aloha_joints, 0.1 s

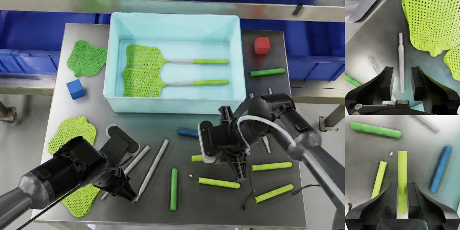R joints 24 95 -69 17 64 -83, 274 -110 63, -4 28 -96, 99 16 1, 12. L joints -41 84 -53 3 53 -4, 221 116 46, 15 -10 -98, 63 78 2, 27. Camera 16 9 842, 41 -2 -91, 2 -100 3
[-0.721, 1.467, -0.920, 0.051, 0.920, -0.068, 0.32, 0.421, 1.667, -1.199, 0.302, 1.109, -1.443, 0.14]

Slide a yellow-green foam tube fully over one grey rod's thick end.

[-0.722, 1.466, -0.921, 0.047, 0.935, -0.069, 0.32, 0.421, 1.667, -1.199, 0.302, 1.109, -1.443, 0.07]
